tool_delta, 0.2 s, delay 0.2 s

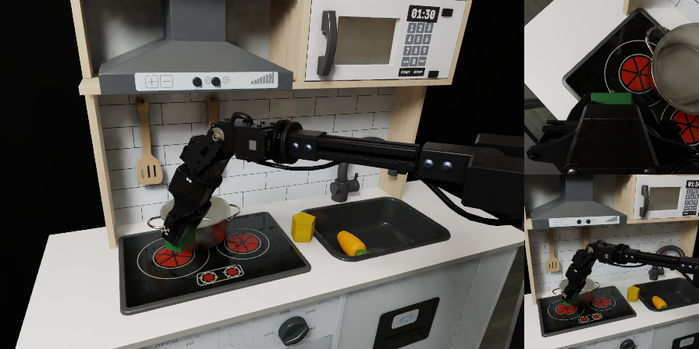R -101 260 408, -42 89 17, 38 0 92, 36. Camera 419, 2 40 92, 100 -4 0

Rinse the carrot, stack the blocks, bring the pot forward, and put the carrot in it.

R476552472490502517489
